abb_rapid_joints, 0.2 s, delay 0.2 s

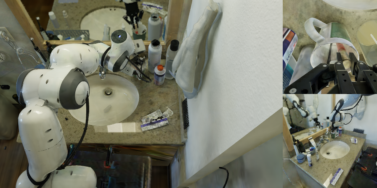R joints 7 33 -22 -110 20 158 -3, 674 -194 124, 27 -14 -95, 44 90 0, 17. Camera -65 -288 1186, 46 4 -89, 7 -100 -1
MoveAbsJ [6.7,33.4,-22.3,-110.0,19.9,158.2,-2.9], vmax, fine, tool0;
g_MoveTo 17.3;

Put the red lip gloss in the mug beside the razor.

g_MoveTo 34.4;
